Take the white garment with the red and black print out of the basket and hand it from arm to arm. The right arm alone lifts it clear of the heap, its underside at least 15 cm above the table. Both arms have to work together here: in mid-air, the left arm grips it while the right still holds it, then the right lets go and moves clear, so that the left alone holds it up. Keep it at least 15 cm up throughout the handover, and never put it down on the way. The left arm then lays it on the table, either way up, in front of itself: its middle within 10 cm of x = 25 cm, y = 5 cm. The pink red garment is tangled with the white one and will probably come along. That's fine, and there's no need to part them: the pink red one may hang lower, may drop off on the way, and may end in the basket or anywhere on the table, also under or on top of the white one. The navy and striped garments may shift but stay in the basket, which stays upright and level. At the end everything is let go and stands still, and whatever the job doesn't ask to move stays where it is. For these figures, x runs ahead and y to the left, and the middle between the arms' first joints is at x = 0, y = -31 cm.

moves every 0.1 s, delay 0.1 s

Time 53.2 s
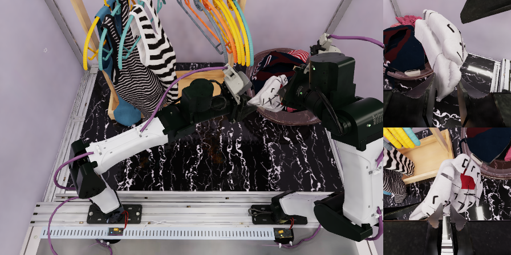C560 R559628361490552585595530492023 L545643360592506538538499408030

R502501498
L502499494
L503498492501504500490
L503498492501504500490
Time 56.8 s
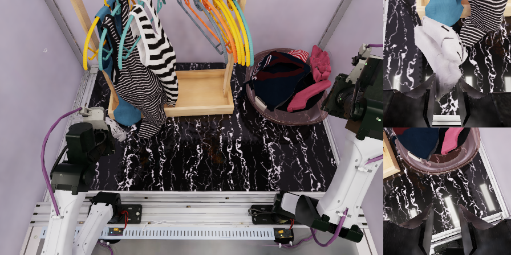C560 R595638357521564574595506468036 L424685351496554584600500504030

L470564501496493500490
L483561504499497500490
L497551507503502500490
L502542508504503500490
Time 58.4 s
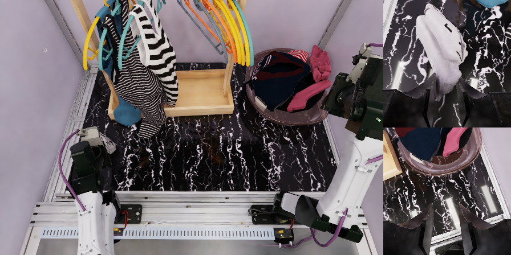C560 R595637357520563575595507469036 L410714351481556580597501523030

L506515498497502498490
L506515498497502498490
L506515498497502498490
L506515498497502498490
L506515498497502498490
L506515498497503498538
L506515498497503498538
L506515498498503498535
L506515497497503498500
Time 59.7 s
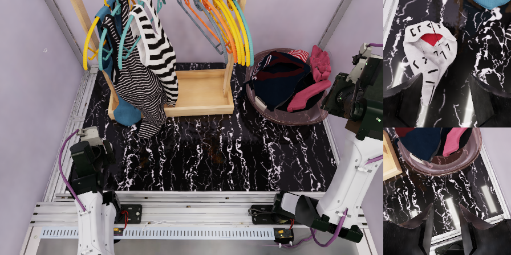C560 R595637357520563575595507469036 L409714351480556581597501523066

L507493495497503498500
L508476493497503498500
L508460493497503498500
L509453491496503497500
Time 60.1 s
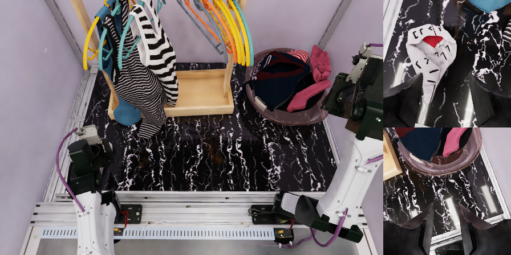C560 R595637357520563575595507469036 L409708351480554582597502523066

L510457489494503497500
L510481488491503496500
L510502488490503496500
L509518489490502495500
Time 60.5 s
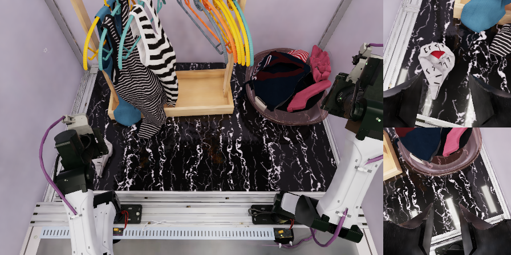C560 R595637357520563575595507469036 L409689351479551584597502523066

L508521491491502496500
L507517494493502496500
L507515495494502497500
L507514496494502497500
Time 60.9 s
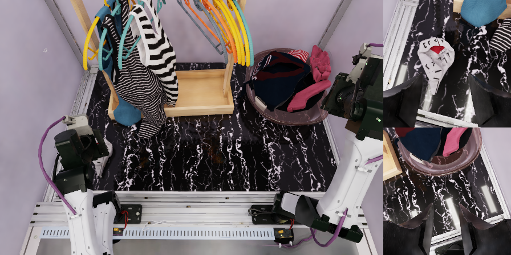C560 R595637357520563575595507469036 L410690349480554582597502523066

L507514496494503497500
L507514496495503497500
L507513497495503497500
L507513497495503497500
L507513497495503497500
L507513497495503497500
L507513497495503497500
L507513497495503497500
L507513497495503497500
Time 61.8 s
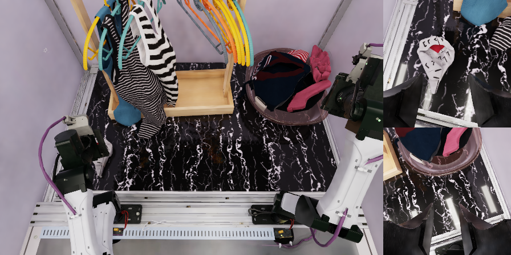C560 R595637357520563575595507469036 L410691349480555581597502523066

L506511498496502497500
L504509498497501498500
L503507499
L503507499
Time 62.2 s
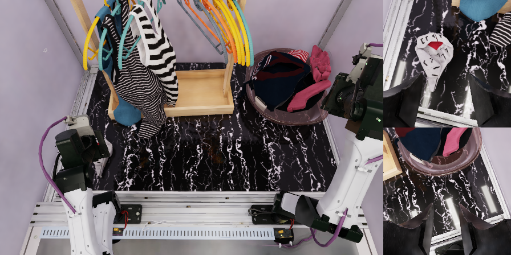C560 R595637357520563575595507469036 L411692348482557580598501522066

L503506499
L503506499
L502506499
L502506499
L502506499
L502506499
L502506499
L502506499
L502506499
L501506499
L500506499
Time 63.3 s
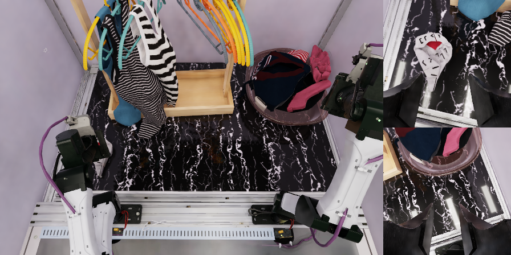C560 R595637357520563575595507469036 L411693348482557580598501521066

L500505499
L500503499
L500503499
L500503499
L500503499
L500503499
L500502500
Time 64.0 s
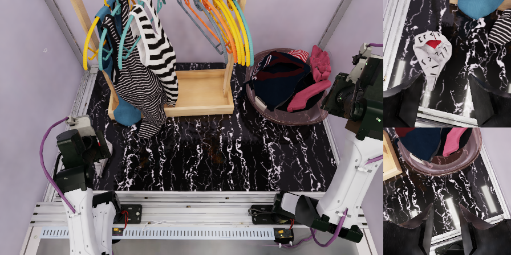C560 R595637357520563575595507469036 L411694348483558580598501521066

hold
hold
hold
hold
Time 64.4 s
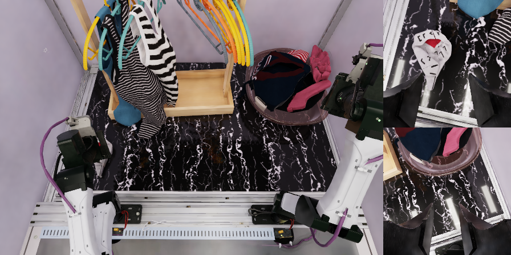C560 R595637357520563575595507469036 L412694348483559579598500521066

hold
hold
hold
hold
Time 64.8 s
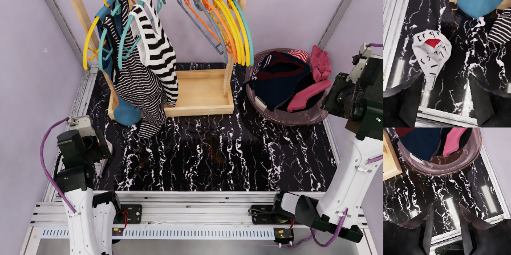C560 R595637357520563575595507469036 L412694348483559579598500521066

hold
hold
hold
hold
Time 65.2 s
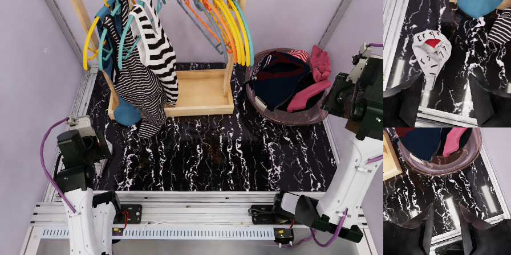C560 R595637357520563575595507469036 L412694348483559579598500521066

hold
hold
hold
hold
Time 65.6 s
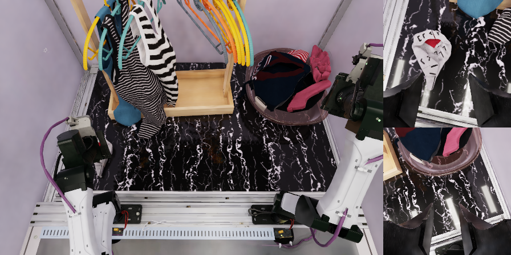C560 R595637357520563575595507469036 L412694348483559579598500521066

done
